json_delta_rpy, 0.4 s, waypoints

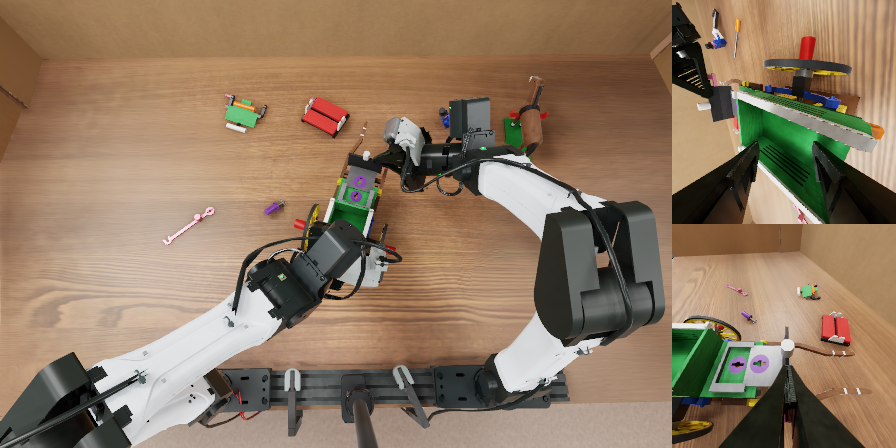R 412 -61 128, 27 82 -50, 95 -30 1, 4. L 256 21 116, 58 -26 -77, -77 15 -62, 56. Camera 59 26 791, 32 0 -95, -2 -100 0

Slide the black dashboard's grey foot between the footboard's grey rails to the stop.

{"right": {"position": {"x": -13.5, "y": 3.9, "z": -0.9}, "rotation": {"roll": 0.0, "pitch": 0.4, "yaw": -0.1}, "grip": 0.00}, "left": {"position": {"x": -3.6, "y": 4.5, "z": -14.7}, "rotation": {"roll": 1.9, "pitch": 2.0, "yaw": 0.5}, "grip": 0.60}}
